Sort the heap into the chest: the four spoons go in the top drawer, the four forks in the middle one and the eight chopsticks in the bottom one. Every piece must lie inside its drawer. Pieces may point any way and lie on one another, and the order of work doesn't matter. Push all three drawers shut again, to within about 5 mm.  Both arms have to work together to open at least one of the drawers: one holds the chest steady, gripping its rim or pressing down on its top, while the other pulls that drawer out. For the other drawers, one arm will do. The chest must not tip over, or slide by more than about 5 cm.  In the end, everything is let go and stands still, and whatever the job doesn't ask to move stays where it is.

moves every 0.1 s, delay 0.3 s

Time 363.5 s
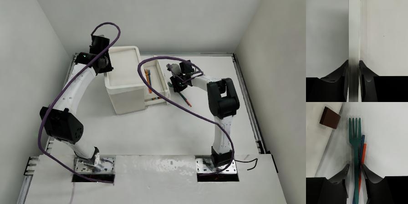C560 R540735407464583543578501563017 L443676398482570569597501524016

R500501498499500500495 L501506500
R501501498499500500495 L501506500
R501501499499500500495 L500506501
R501487499 L501506500
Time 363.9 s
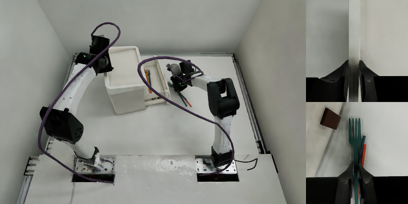C560 R540735407464583543578501563006 L443676398482570569597501524016

R502472499 L501506500
R502457499 L501506500
R503444500 L500506501
R502446503 L500506501
R501453503504500500495 L500506501
R501464502504500500495 L501507500
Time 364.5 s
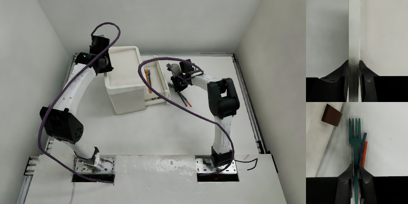C560 R540734406465585540578503563006 L443676398482570569597501524016

R501471502504500500495 L501506500
R500473504504500501495 L501506500
R500472506505500501495 L501506501
R499472506506500501495 L501506501
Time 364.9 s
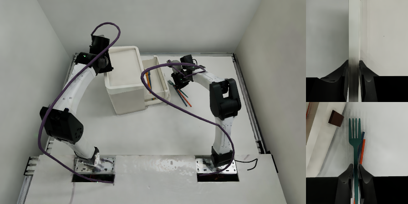C560 R540728406465585539578503563006 L443676398482570569597501524016

R499471507506500501495 L501506501
R499471507506500501495 L500506501
R499471507506500501495 L500506501
R499471507506500501495 L500506501
R499471507506500501495 L501506500
R499473507506500501495 L501506500
R499478506505500501495 L501506500
